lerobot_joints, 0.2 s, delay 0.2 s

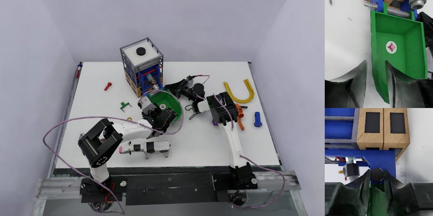R joints 17 152 85 66 -37 90, 530 -11 60, 59 81 1, 1 0 -100, 22. L joints -53 101 57 -9 -53 -75, 341 62 90, 85 21 -48, 43 -80 41, 31. Camera -169 60 981, 52 -3 -86, -3 -100 2
{"right_j1.pos": 16.9, "right_j2.pos": 151.6, "right_j3.pos": 84.8, "right_j4.pos": 66.5, "right_j5.pos": -37.0, "right_j6.pos": 90.4, "right_grip.pos": 24, "left_j1.pos": -52.9, "left_j2.pos": 101.3, "left_j3.pos": 57.4, "left_j4.pos": -9.4, "left_j5.pos": -53.3, "left_j6.pos": -74.8, "left_grip.pos": 33}

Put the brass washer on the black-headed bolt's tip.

{"right_j1.pos": 16.7, "right_j2.pos": 151.7, "right_j3.pos": 84.9, "right_j4.pos": 66.6, "right_j5.pos": -37.0, "right_j6.pos": 90.5, "right_grip.pos": 0, "left_j1.pos": -43.3, "left_j2.pos": 95.8, "left_j3.pos": 60.7, "left_j4.pos": -25.7, "left_j5.pos": -41.8, "left_j6.pos": -85.5, "left_grip.pos": 43}
